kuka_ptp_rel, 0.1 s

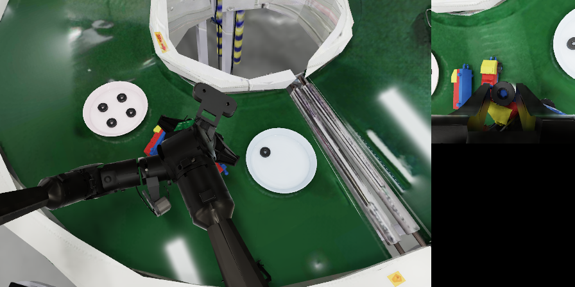R joints 39 119 -113 -15 63 58, 437 -3 167, 51 10 -85, -19 -96 -22, 28. L joints -25 110 -53 48 -50 72, 404 -17 129, 51 -84 -16, -8 -23 97, 31. Camera 168 -115 748, 41 13 -90, 27 -96 -1

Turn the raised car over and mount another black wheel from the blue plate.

R: PTP_REL {A1 -0.18, A2 -0.52, A3 0.57, A4 -0.06, A5 -0.37, A6 -0.04}
R: GRIP(37.3)
L: GRIP(0.0)
